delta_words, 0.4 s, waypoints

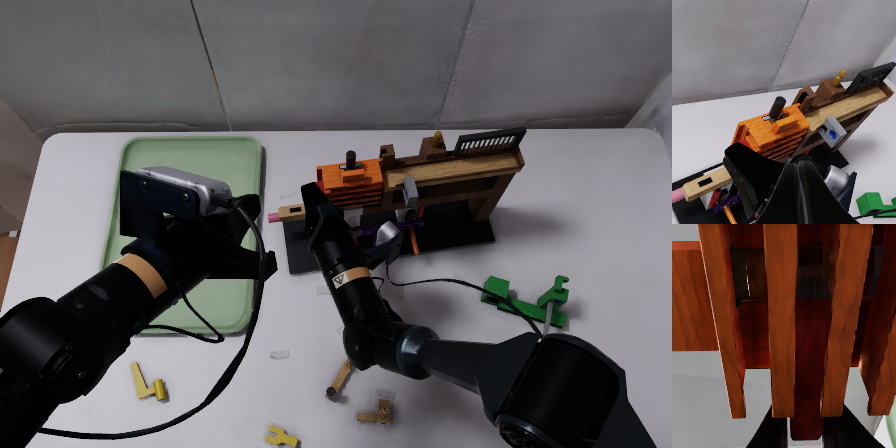R -33 667 347, -37 4 93, 2 100 -3, 15. L -88 483 238, 53 43 74, 85 -35 -41, 0. Camera 864, 0 91 41, 100 0 0

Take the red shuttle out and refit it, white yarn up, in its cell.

R right 0 ccw 1 close 12 L up 6 near 2 tipaway 0
